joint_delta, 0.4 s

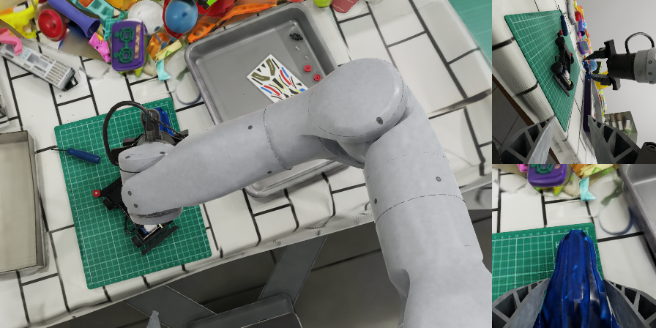R joints -19 -81 -24 -87 135 -18 -69, 421 38 48, 50 -8 -86, -16 -99 0, 51. L joints 159 -73 -79 -105 -76 -13 -39, 127 119 65, 92 -32 -24, 14 -31 94, 32. Camera 95 -18 1105, 22 -7 -97, -29 -96 0

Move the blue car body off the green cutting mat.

R532551505442505504490458 L500500500500500500500499
